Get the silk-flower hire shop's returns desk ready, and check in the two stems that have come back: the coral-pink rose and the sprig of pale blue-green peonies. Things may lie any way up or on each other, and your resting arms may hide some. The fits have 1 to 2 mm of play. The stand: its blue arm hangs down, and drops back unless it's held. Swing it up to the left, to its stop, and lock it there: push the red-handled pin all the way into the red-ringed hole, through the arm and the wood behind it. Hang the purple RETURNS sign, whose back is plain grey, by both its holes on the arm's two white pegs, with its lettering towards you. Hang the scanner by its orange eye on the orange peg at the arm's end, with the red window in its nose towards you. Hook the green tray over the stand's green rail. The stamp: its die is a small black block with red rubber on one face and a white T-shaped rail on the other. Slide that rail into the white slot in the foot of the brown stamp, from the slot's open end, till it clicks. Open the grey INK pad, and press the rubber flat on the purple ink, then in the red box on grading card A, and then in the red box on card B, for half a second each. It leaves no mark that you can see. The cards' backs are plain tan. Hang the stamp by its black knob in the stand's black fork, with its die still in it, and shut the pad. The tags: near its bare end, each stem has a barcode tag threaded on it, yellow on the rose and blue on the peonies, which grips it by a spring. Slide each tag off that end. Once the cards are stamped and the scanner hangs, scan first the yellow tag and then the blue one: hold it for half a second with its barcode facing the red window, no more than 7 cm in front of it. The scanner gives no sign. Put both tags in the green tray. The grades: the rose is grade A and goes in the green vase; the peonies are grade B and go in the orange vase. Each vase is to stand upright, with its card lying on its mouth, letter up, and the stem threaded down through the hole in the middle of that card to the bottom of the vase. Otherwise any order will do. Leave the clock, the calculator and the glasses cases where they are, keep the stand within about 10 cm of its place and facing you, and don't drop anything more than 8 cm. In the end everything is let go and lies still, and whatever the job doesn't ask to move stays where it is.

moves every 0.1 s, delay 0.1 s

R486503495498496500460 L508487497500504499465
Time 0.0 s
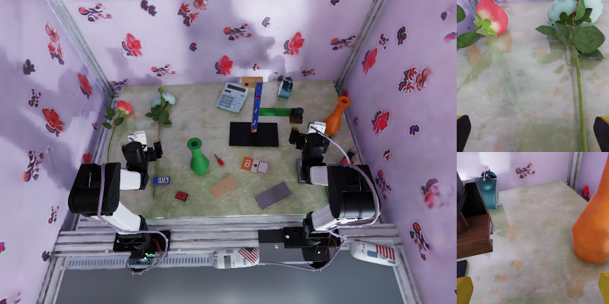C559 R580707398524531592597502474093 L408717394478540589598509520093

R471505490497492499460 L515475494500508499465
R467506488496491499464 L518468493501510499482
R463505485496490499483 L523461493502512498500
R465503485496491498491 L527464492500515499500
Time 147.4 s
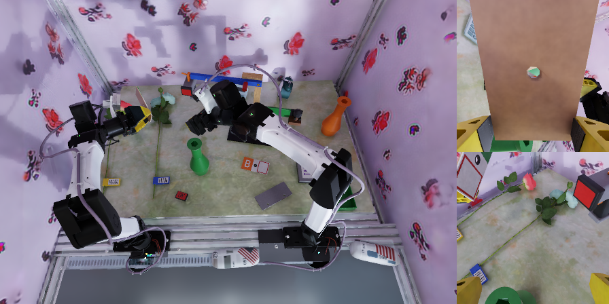C559 R473659381428551547560511579080 L434661383579520557539411476057

R503483478484491530500 L533486472509505494490
R503481477484491530500 L534488474509505494490
R503480477484490530500 L534487476510504495490
R505479477484490530500 L533487479510502495490
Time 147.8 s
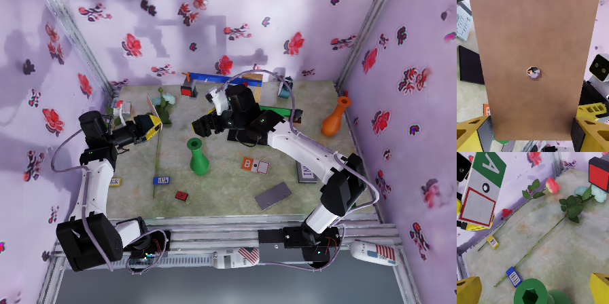C559 R476659376416540536551538577080 L446660374585512552531410470057

R506479477485490530500 L531488480510500495490
R507479476485490530500 L530489481510498495490
R507478476485490530500 L529488482510497494490
R509477476486490530500 L528488483510497494490
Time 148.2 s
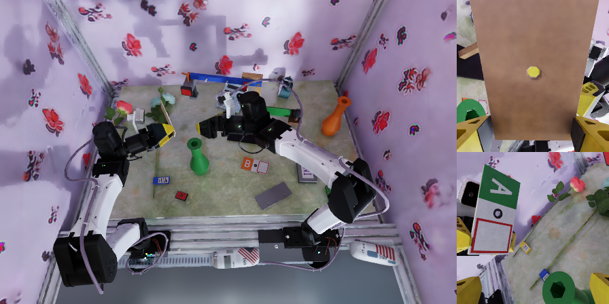C559 R478660372407525526536562570080 L458660366588506547525410464057

R510476476486490529500 L527488484509496493490
R511476476487491528500 L524489485509496493490
R511476477489491526500 L521489487509495493490
R511477480492492523500 L514489491508494493490
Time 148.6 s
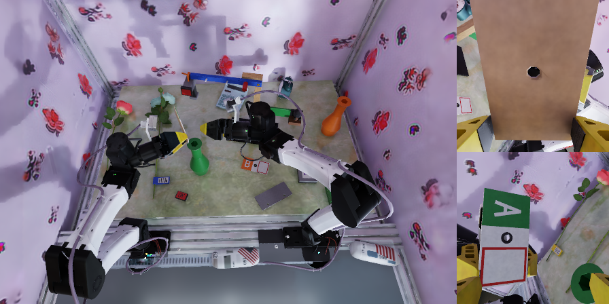C559 R480659367402507519517579558080 L468659360590501544520411460057

R511478482494493520500 L511488493508494493490
R511480484496494517500 L508488495508494494490
R511484485496494514500 L507488495508495494490
R510488486497495512500 L505489495507495494490
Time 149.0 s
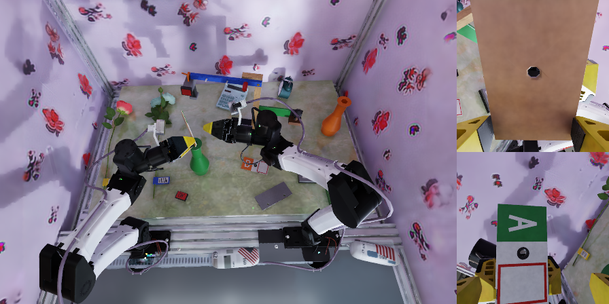C559 R481655365402493516503585552080 L473659357590498544518411458057

R510491487497495510500 L503489495507495494490
R509495489498496508500 L501489496506496495490
R508496490498496507500 L501488496507496495490
R508498490498496506500 L502488495507496495490
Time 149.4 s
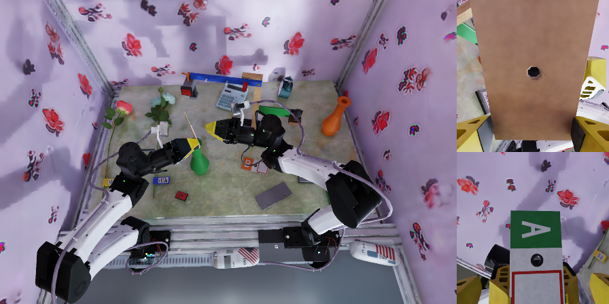C559 R483653363402486515495587550080 L475659356589497545518411457057

R508501491497496506500 L503489494507497495490
R507504492497497504500 L500489496507497495490
R506505493498497503500 L497489498506496495490
R505506495 L496489498506496495490
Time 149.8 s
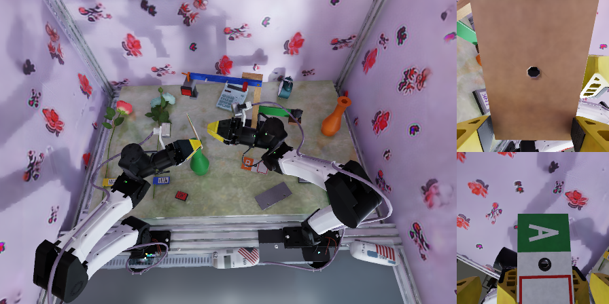C559 R483651362403482514490587548080 L477659355590495544517412457057

R504506495 L497490498506497495490
R504508496 L497490497506497496490
R503507497 L497490497506497496490
R502505498 L497490497505498496490
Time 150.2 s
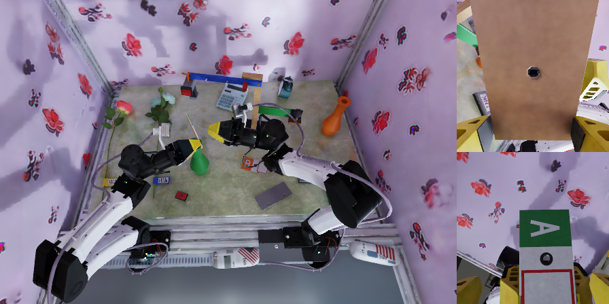C559 R484652361403481512489587547080 L477659355589494546517412455057

R501502499 L498491499504498497490
L499495500502499498490
L499498500
R500502501 L500500500
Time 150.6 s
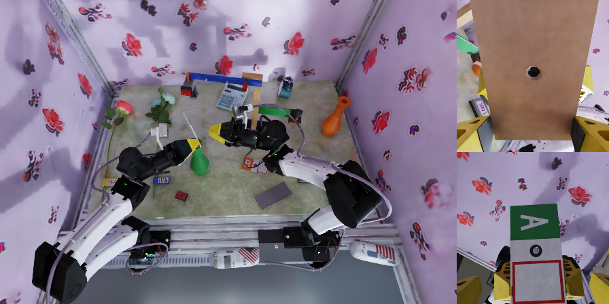C559 R485652360403480511488587547080 L476656355588489547515413452057

R500502501
R500502501
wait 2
R497501501
R495500501
R490498501501500499500
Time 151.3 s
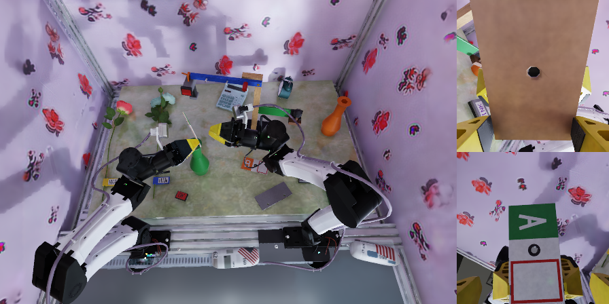C559 R485653361403481511488587547080 L476656355588489547515413452057

R485495501
R481492503
R477488503503501500500
R478487505504502501500
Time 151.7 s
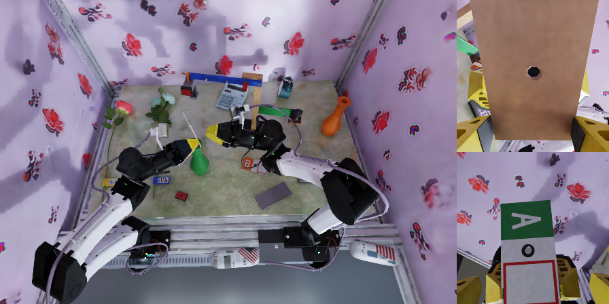C559 R481653360402482509488588546080 L476656355588489547515413452057

R480489507503503500500
R482491507502503500500
R487491506502503500500
R488491505502503500500
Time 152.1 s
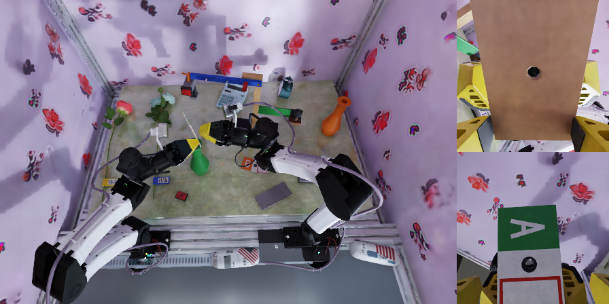C559 R477652361402481509487587547080 L476656355588489547515413452057

R488491505502503500500
R486490505502503500500
R487491505502503500500
R489492505502503500500
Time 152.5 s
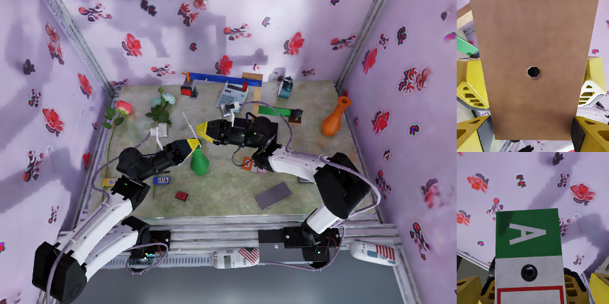C559 R474652361402481509487587548080 L476656355588489547515413452057

R490492504502503500500
R491492504502503500500
R492492503502503500500
R493492504502503500500
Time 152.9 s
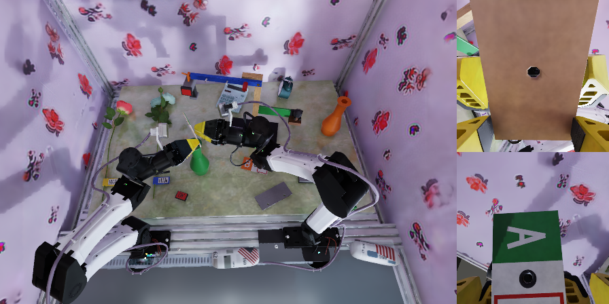C559 R473652362402481509488587548080 L476656355588489547515413452057

R493492504
R494492503
R494492503
R495494502
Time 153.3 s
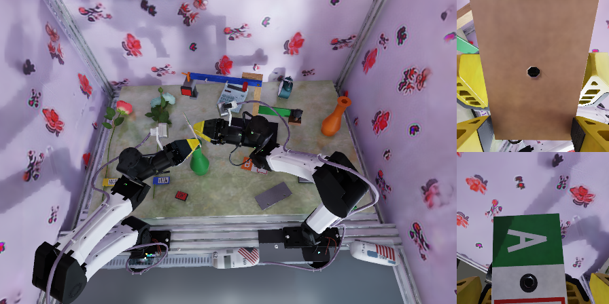C559 R472650362402481510488587549080 L476656355588489547515413452057

R497497502
R498500502
hold
hold
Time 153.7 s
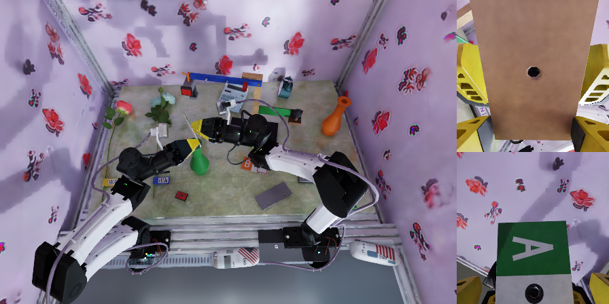C559 R472650363402481512489586549080 L476656355588489547515413452057

hold
R500498499
R501498499
hold
R501499499500499501466
R501499499500499501466
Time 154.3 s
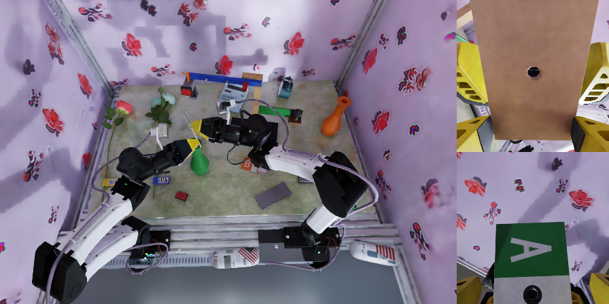C559 R472650363402481512490586549065 L476656355588490547515413453057

R501499499500499501482
R500502499 L500496499
R500502499 L500496499
L500496499
R500502499 L500496499
R500502499 L500496499
R500502499 L500496499
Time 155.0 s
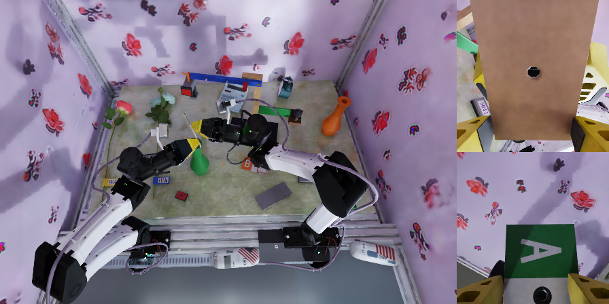C559 R472649363403480512489586550047 L476657355587491548516413454057

L500496499
L500496499
L500496499
L500497499
R501502500 L500497499
R500502500 L500497499
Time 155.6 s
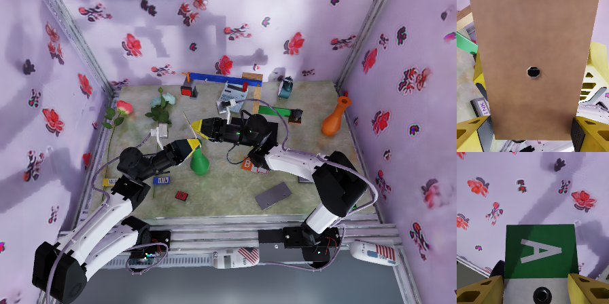C559 R472649363403480511488586550047 L476657355587491548516413454057

R500502500 L500497499
R500503500 L500498499
R500503500 L500498499
R500503500 L500498499
R500503500 L500498499
R500503500 L500498499
R500503500 L500498499
R500503500 L500498499
R500503500 L500498499
R500503500
R500503500
R500503500
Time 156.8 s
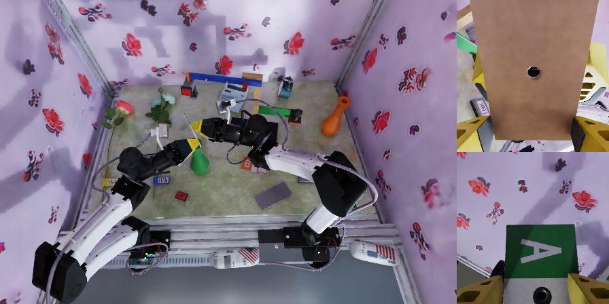C559 R472649363403479511488586550047 L476657355588490547515413454057

R500503500
R500503501
R500502501
R500502501
R500502500499500499526
R500502500499500499526
R500499500500500499514
R500495500 L500503502
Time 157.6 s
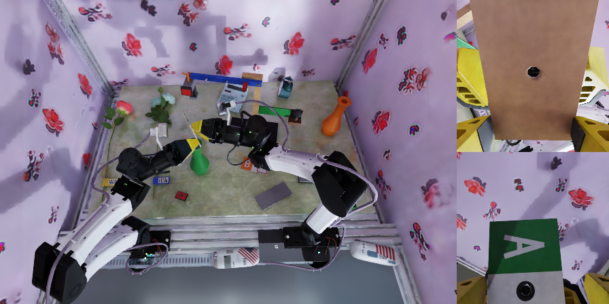C559 R472651363402481512489587548072 L476656355588489547515414452057

R500495500 L500503502
R500495500 L500503501
R498495499 L500503501
R496495498 L500503501
R497495498 L499503502
R497495498 L500503501
R497495498 L500503501
R497495498 L500502501
R497495498 L500502501
R498495498 L500502501
R499494499
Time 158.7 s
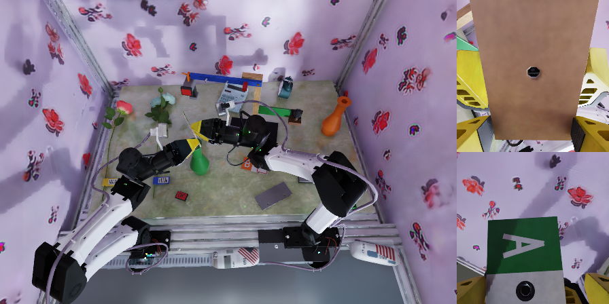C559 R471651362402483511490587547072 L476656355588489547515413452057

R500493500502501502500
R500493500502501502500
R501493501502501502500
R501493501502501502500
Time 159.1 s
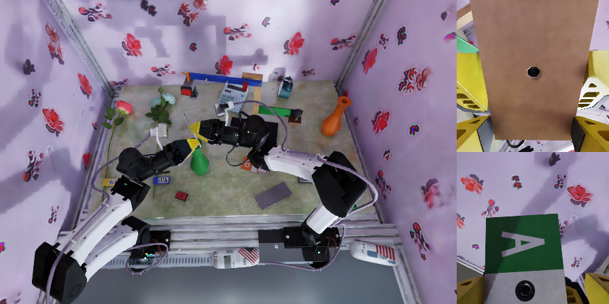C559 R470651362402483511490587548072 L476656355588489547515413452057

R501494501502501502500
R502495501
R502496501
R502496501
R502496501
R501496501
R501496501
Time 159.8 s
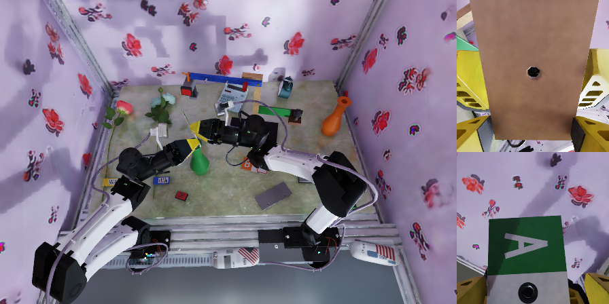C559 R470651362402482511490587548072 L476656355588489547515413452057

R501497501
R501498501
hold
hold
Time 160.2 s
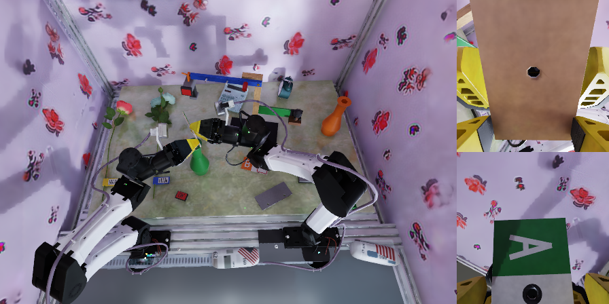C559 R471650362402481511489586549072 L476656355588489547515413452057

hold
hold
R500500500500500500474
R500500500500500500474
R500500500500500500487
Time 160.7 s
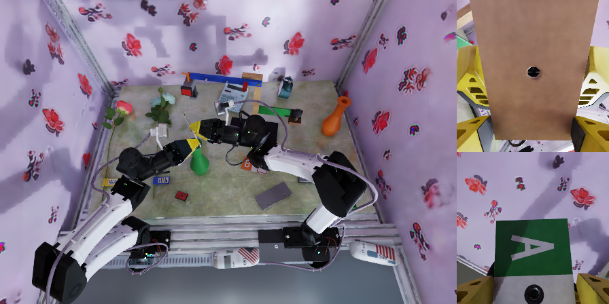C559 R471650362402481511489586549058 L476656355588490547515413453057

R500500500500500500490
R500500500500500500490
R500500500500500500490
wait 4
L500500500500500500523
L500500500500500500523
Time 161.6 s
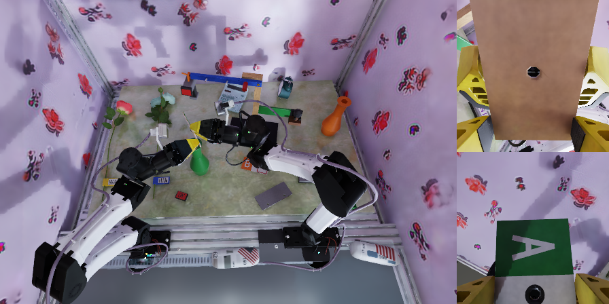C559 R471650362402481511489586549058 L476656355588490547515413453063

L500500500500500500516
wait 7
L496501498
L492501496
R503500500 L484503490501501501500
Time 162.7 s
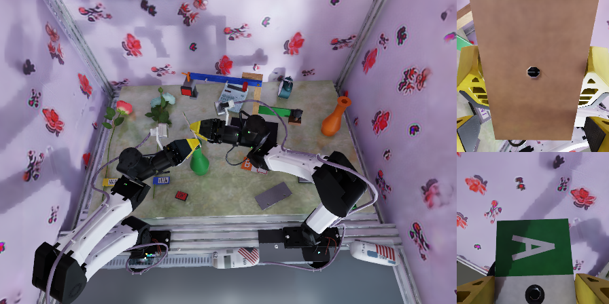C559 R471650362402481511489586549058 L476656355587490547515413453079

R507499500 L477505485
R516499499 L476512482502505506470
R524499498500500498490 L480523481500508510470
R534505493501500493490 L488533483500512516485
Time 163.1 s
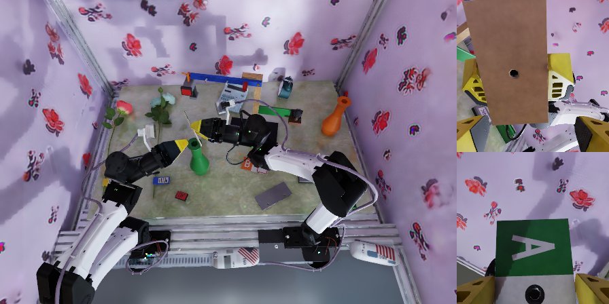C559 R473649364403481514490586550058 L466653352587488548518418446050

R539512486502500488490 L493535482502516519500
R540525481502500481490 L496532481505517521500
R538538479501501476490 L496523480508518520500
R526541483499499478490 L498519483505515515500
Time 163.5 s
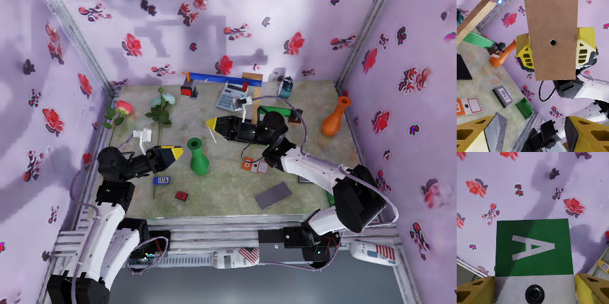C559 R486646362402488518500582557058 L463658349592503539528427438050

R525549483497500476490 L497525484503514515500
R528554483497501473490 L495528483503514516500
R524548484496500477490 L496523485502511513500
R523550483498500477490 L495524483503512514500
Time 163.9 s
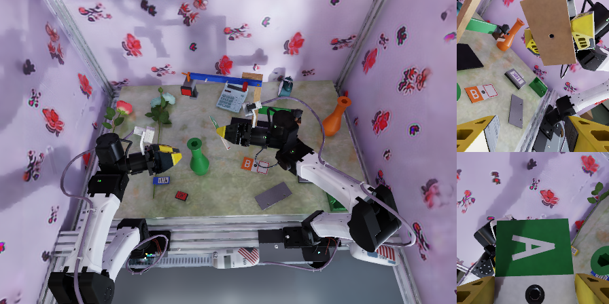C559 R494653359403505523518578560058 L462661348594516531534437430050

R520556484498501475490 L494528479503513515500
R516564487498503472490 L491525478505515517500
R513566489500505470490 L491527477505515518500
R509569491501506469490 L491528473505515519500
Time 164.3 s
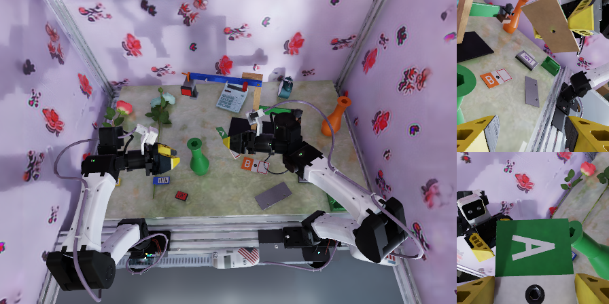C559 R498664357407525527536570562058 L459667348592531523536450421050

R507570491502506469490 L490527472506515520500
R508570492502507469490 L490523473506514520500
R509573494502508469490 L489523476505514521500
R510575496501508468490 L489522477504513520500
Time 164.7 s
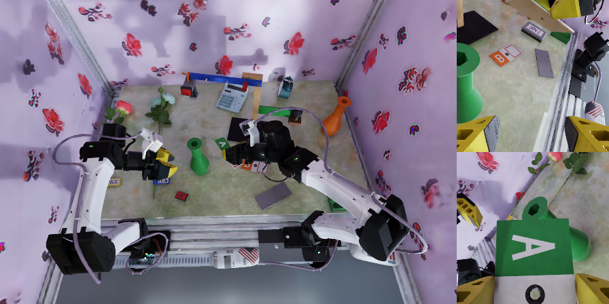C559 R497677355417544534555554564058 L457673344586548516534469411050

R511576497501509468490 L489521479503512519500
R513574497502509468490 L492518480500510515500
R514572496503509468490 L495514482498508511500
R515570496504509468490 L497510484495505506500
